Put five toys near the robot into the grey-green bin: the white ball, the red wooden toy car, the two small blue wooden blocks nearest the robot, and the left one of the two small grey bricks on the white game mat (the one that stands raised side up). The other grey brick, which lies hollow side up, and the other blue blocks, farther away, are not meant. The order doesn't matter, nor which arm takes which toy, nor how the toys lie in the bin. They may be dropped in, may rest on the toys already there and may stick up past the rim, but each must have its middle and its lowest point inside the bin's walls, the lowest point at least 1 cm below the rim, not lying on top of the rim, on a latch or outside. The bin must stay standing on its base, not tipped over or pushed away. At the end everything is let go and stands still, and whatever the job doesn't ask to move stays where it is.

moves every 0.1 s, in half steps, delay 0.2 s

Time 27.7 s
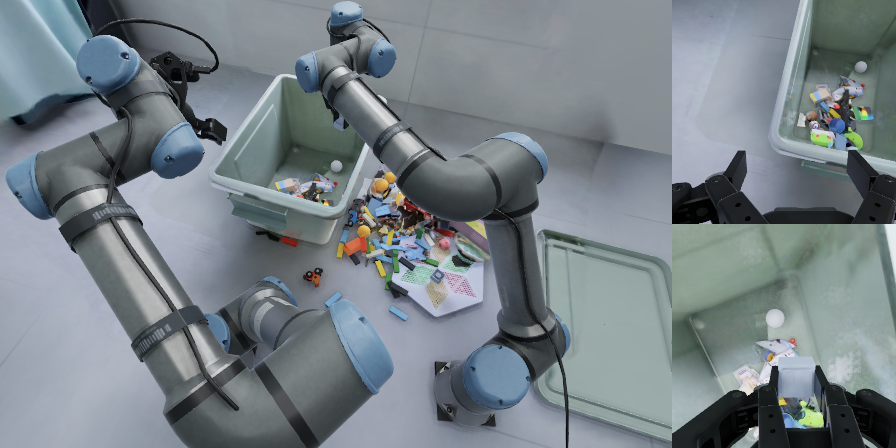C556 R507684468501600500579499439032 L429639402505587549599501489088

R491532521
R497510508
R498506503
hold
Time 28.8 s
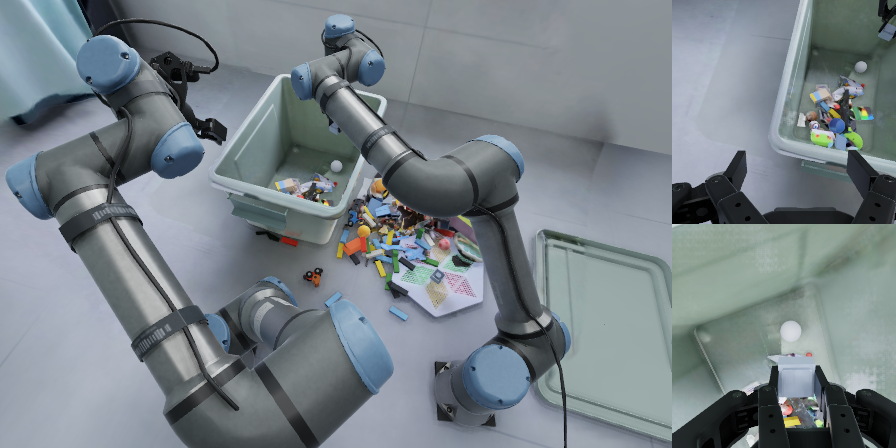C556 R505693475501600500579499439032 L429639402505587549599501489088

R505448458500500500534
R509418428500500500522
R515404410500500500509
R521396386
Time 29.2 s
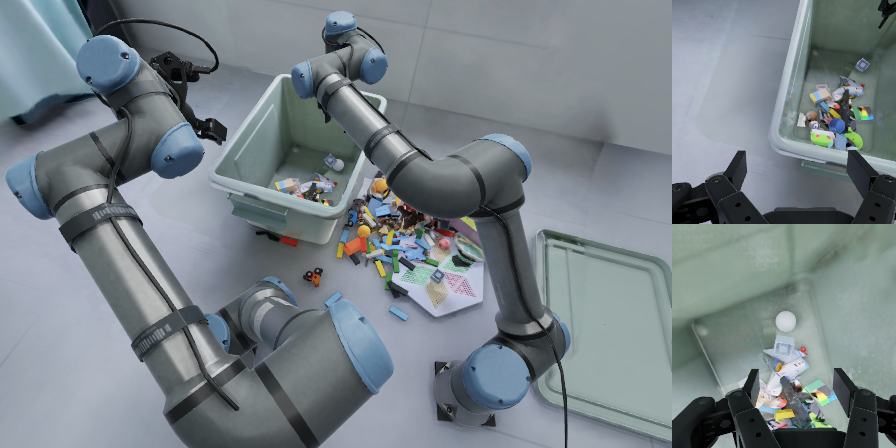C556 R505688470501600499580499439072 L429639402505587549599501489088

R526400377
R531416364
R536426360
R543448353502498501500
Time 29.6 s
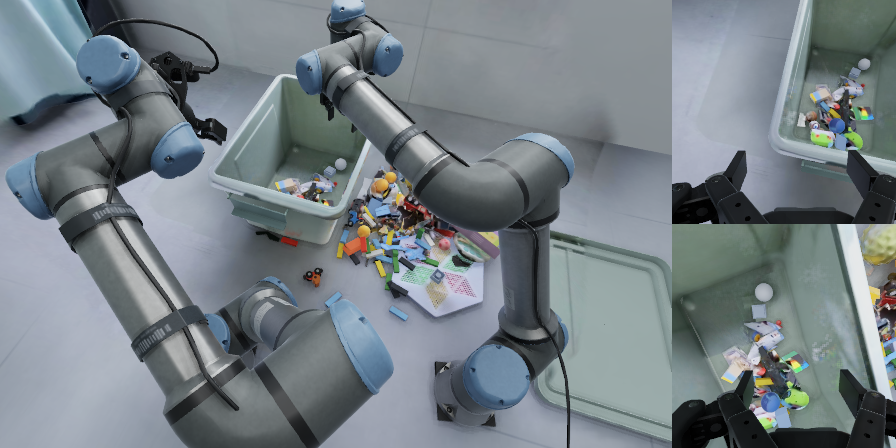C556 R509671450501600499580499440076 L429639402505587549599501489088

R544462351
R549486348
R551500349500498500500
R554522351
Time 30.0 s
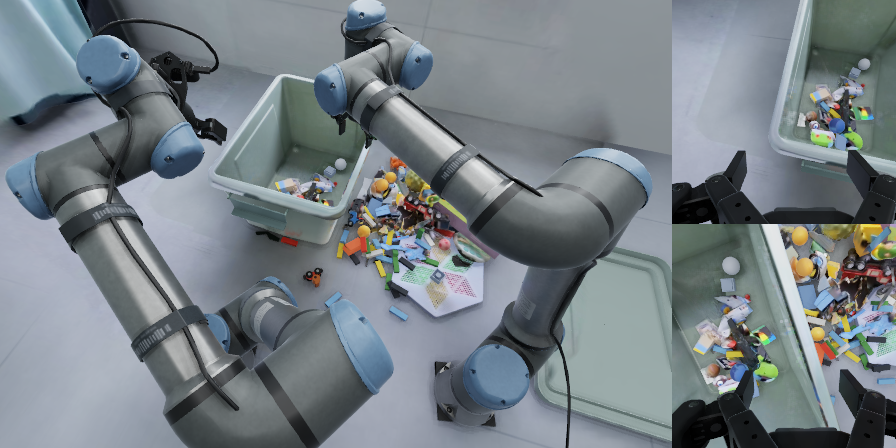C556 R518662421501600499580499440076 L429639402505587549599501489088

R554534354
R554552361502498501500
R554560364
R553576371500496500500
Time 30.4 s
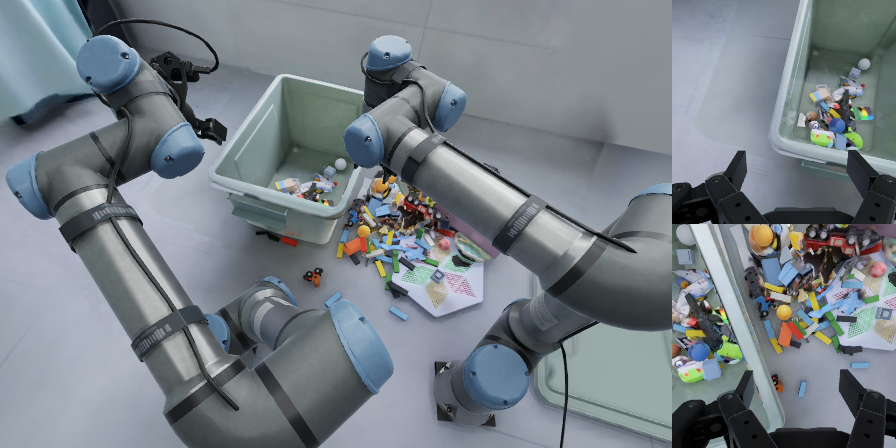C556 R526667397501600499581499441076 L429639402505587549599501489088

R554582374
R552594383
R549600386
R548610395502498501500
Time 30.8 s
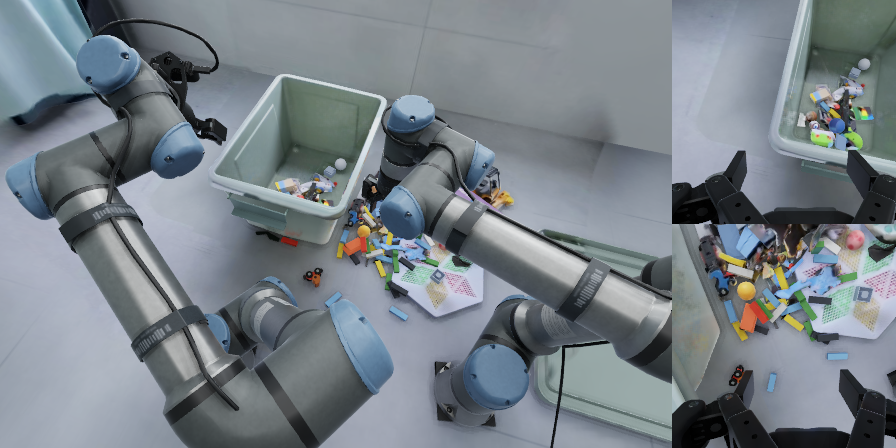C556 R537683372501600499582499443076 L429639402505587549599501489088

R545614398
R542622408
R539626416
R531624432
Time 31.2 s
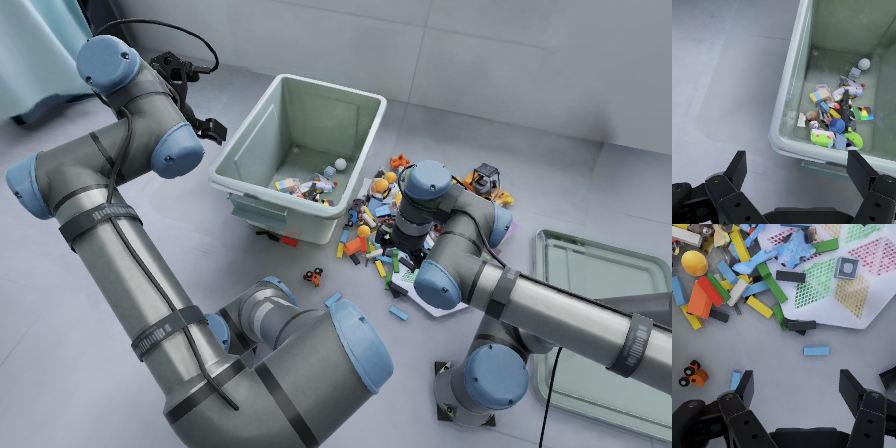C556 R544701355501600500582499443076 L429639402505587549599501489088

R525618443
R513596464
R507576478
R502542494
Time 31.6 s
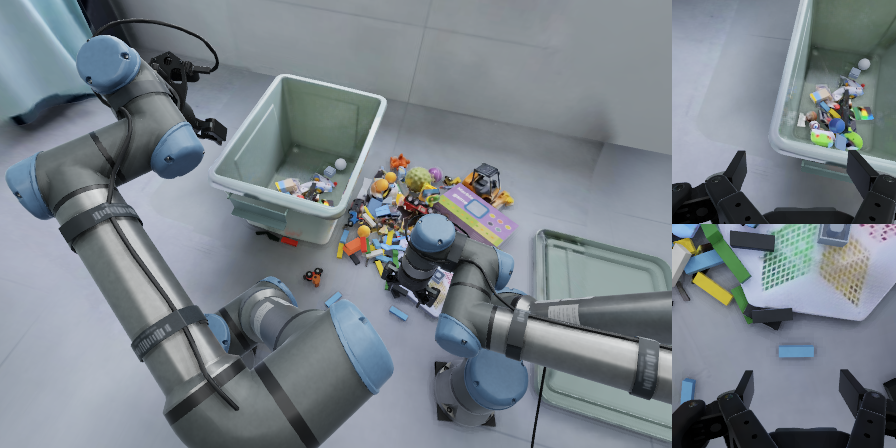C556 R550725342501600500582499443076 L429639402505587549599501489088

R502524497
R500506500
R500504500
hold
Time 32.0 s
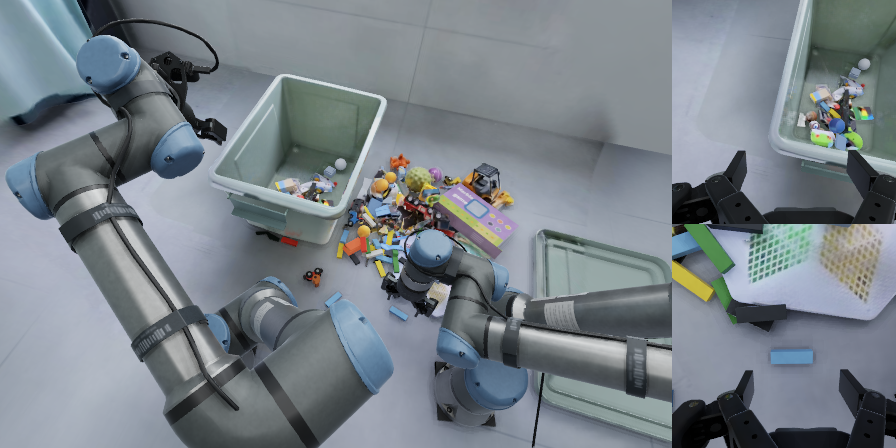C556 R550731341501600500582500443076 L429639402505587549599501489088

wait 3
R500506500
R500512500
R500532500
R498548499
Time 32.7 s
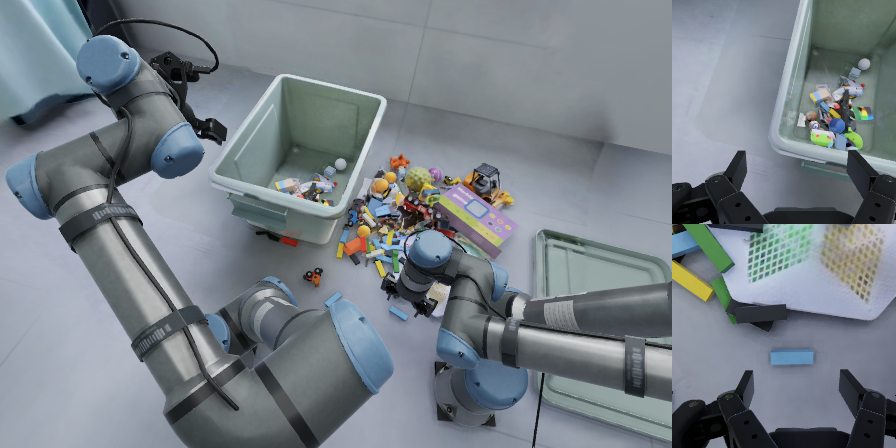C556 R550731341501600500582500443076 L429639402505587549599501489088

R500558497
R498556499
R500544500
R500534500
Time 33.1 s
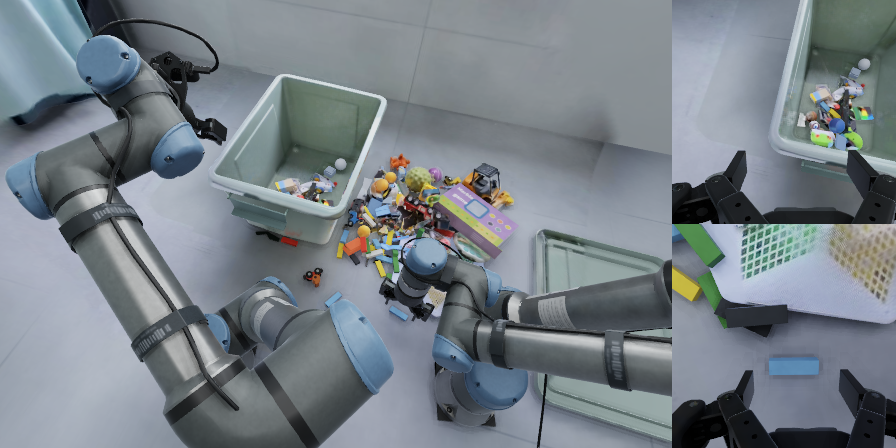C556 R550741341500600500582500443077 L429639402505587549599501489088

R501518498
R501510498
R500502500500500500460
R500500500500500500460
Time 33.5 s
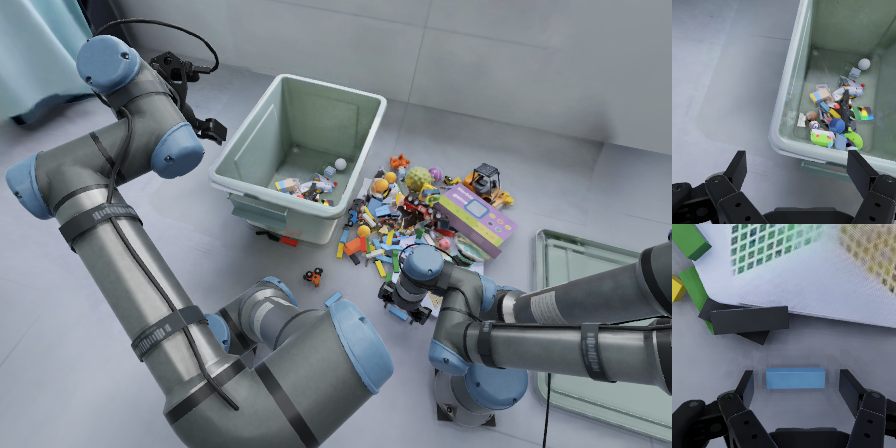C556 R550745341501600500582500443076 L429639402505587549599501489088

R500498500500500500460
R500496500500500500460
R500496500500500500460
R499496502499500502460
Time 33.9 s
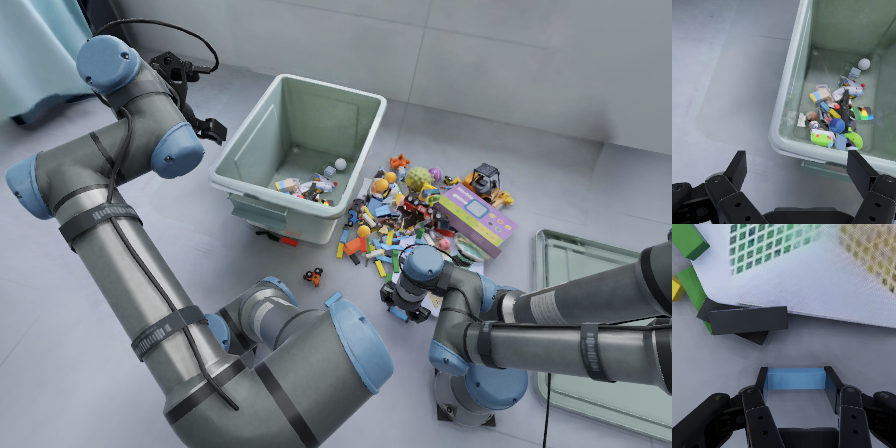C556 R550745341501600500582499443051 L429639402505587549599501489088

R499498502499500502460
hold
hold
hold
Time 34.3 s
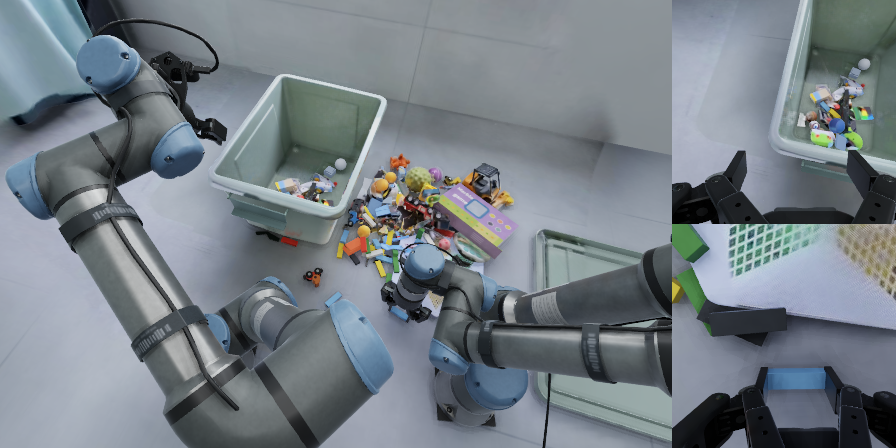C556 R550745341500600500582499443051 L429639402505587549599501489088

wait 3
R500494500
R499488502
R499456504
R498430509
R493390528
R491372544
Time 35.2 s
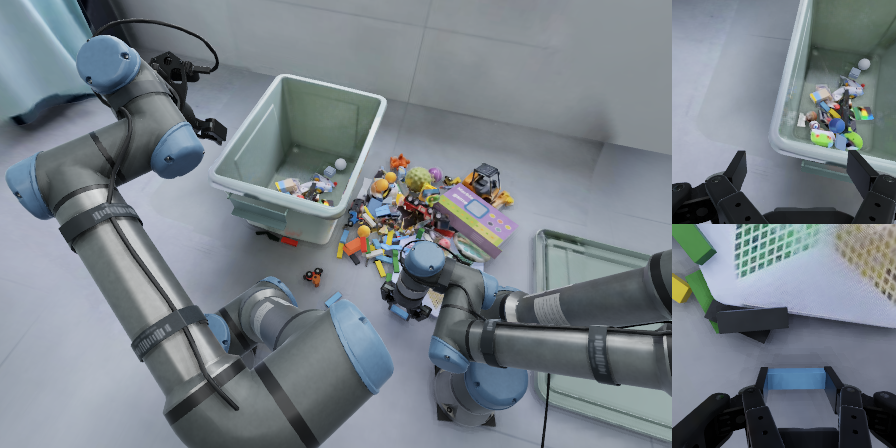C556 R550740342500600499582499443051 L429639402505587549599501489088

R482358565
R477360571
R470366583
R469370588
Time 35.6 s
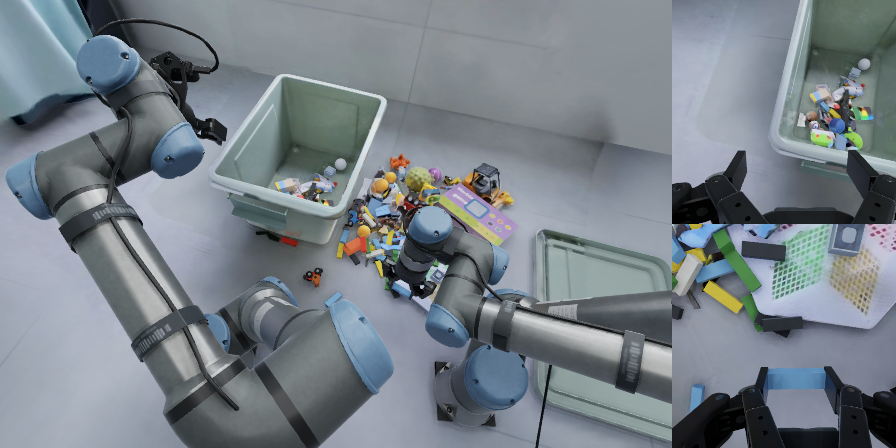C556 R547714352500600500582500443051 L429639402505587549599501489088

R464378597
R462382600
R458390607
R456394611
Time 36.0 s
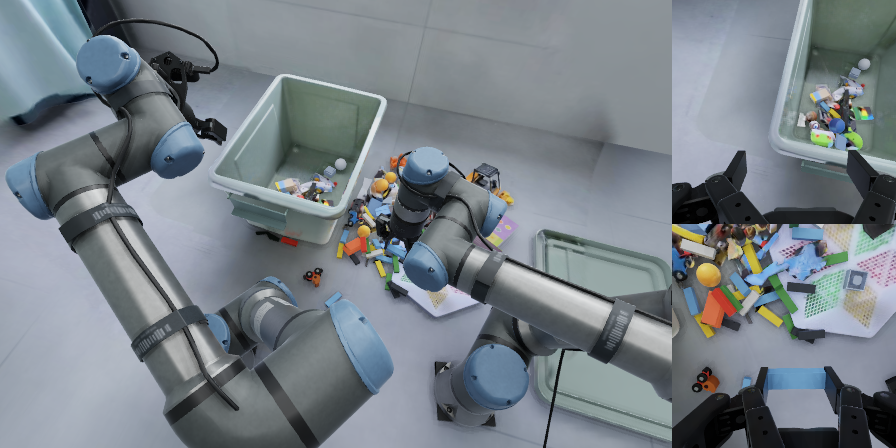C556 R541691369500600500582500443051 L429639402505587549599501489088

R453406618
R452410622
R451424630
R450432634
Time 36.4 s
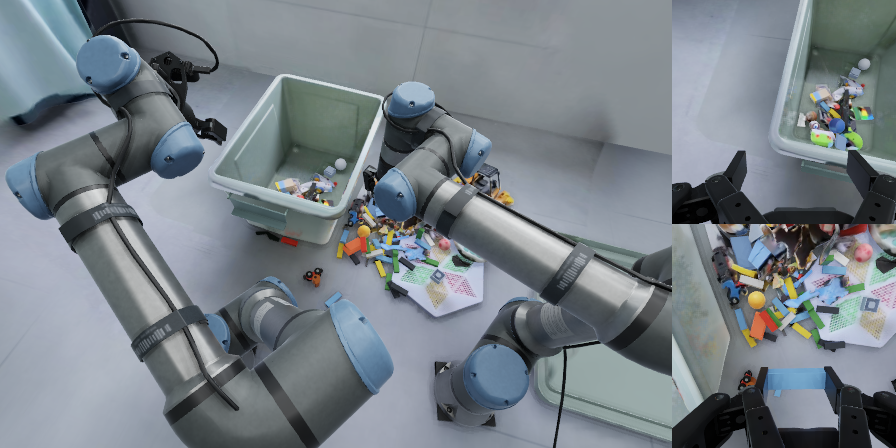C556 R532673390500600500582500443051 L429639402505587549599501489088

R447454641
R446464646
R446490649
R449504648
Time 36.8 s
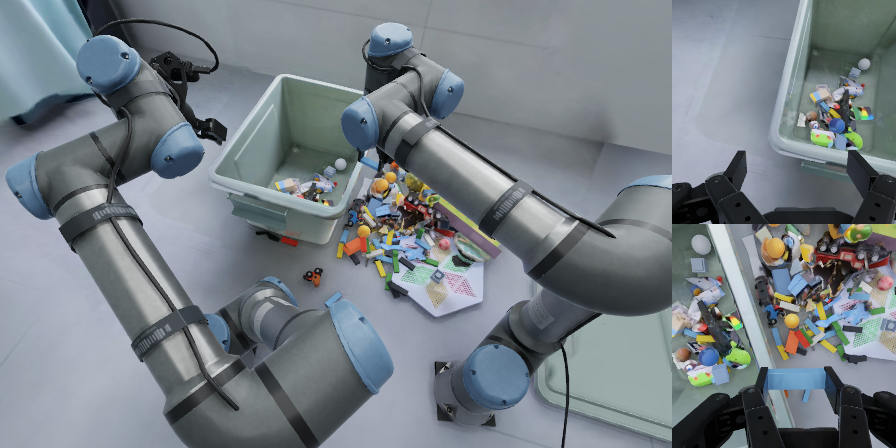C556 R524663412500600500582500443051 L429639402505587549599501489088

R452532648
R453544646
R458570640
R461580633
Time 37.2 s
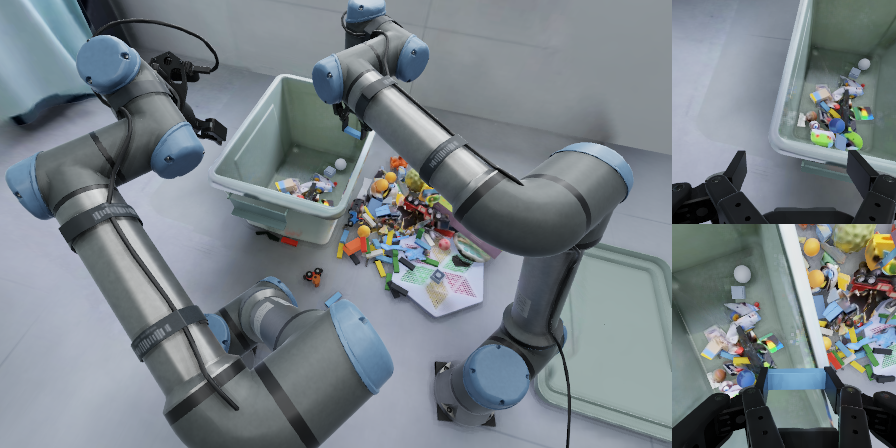C556 R514665439500600500582500443051 L429639402505587549599501489088

R467598622
R469600616
R478592592
R483580573
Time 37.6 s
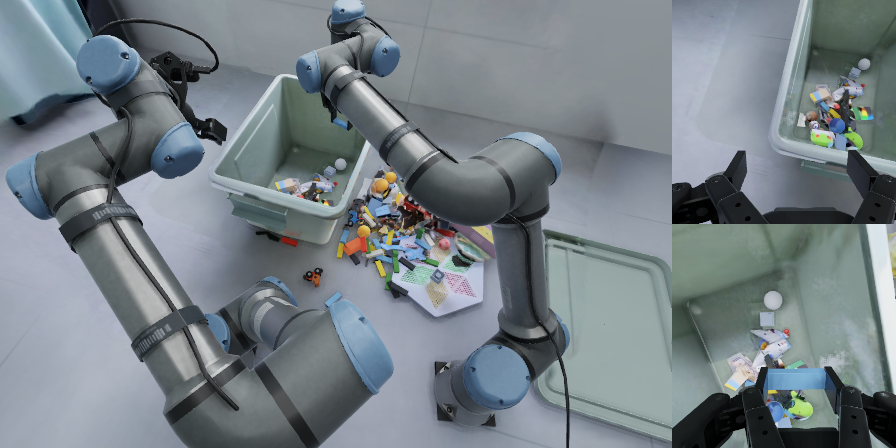C556 R508679462500600499582500443051 L429639402505587549599501489088

R491550541
R494530523
R499510507
R500506503
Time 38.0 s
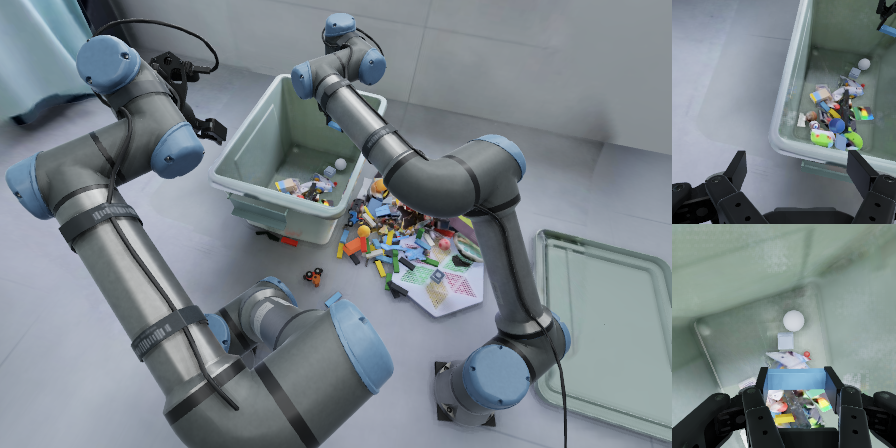C556 R505692475500600499582500443051 L429639402505587549599501489088

hold
hold
hold
R500496500500500500536 L502502497500500500460
R500492500500500500536 L507506495500500500460
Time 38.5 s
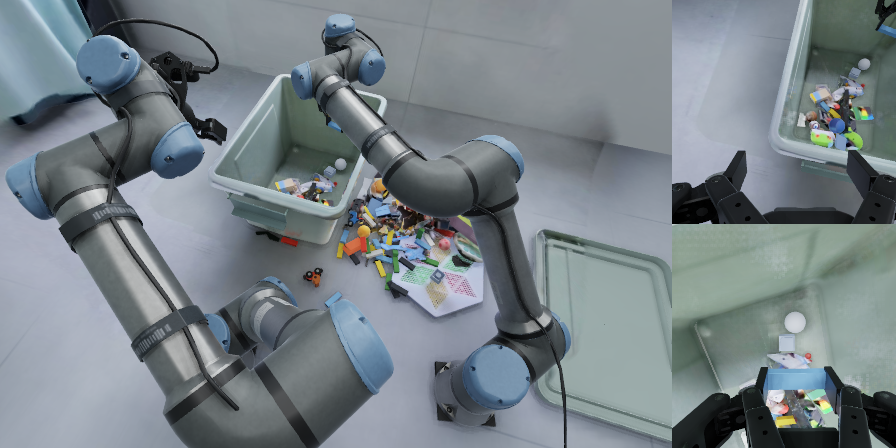C556 R505692475500600499582500443051 L429639402505587549599501489088

R501462498500500500536 L525520479500500500460
R502438497500500500527 L540534465498502499471
R516396487500500500514 L566554442494506501485
R528378474 L580568431492512501495
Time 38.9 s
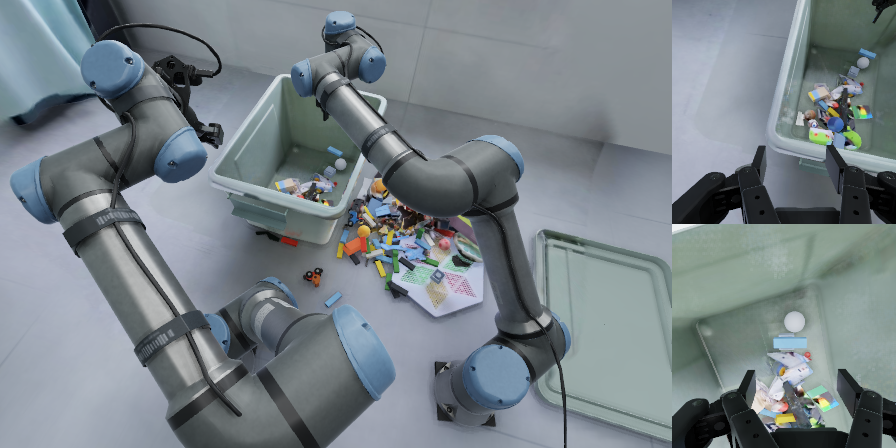C556 R505687475500600500582500443086 L433642399505587549599501489046

R558374446 L597580419488518503500
R578384427 L601582417485522503500
R603414403 L603582418482526504500
R609434398 L600582419481528505500
